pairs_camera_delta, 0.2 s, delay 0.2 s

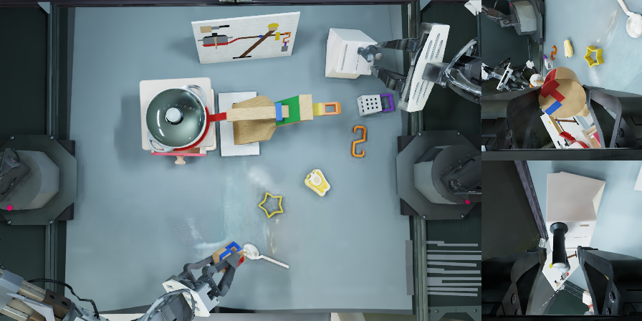R 269 -203 697, -49 -44 75, -9 89 46, 34. L -23 178 650, 71 -43 55, -53 19 83, 44. Camera 848, 1 -5 -100

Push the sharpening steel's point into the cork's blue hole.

R: position x=-1 y=-4 z=+1 rotation rx=+0.8 ry=+0.7 rz=-0.6 grip=+1 | L: position x=+0 y=+0 z=+0 rotation rx=+0.0 ry=-0.1 rz=+0.0 grip=-44
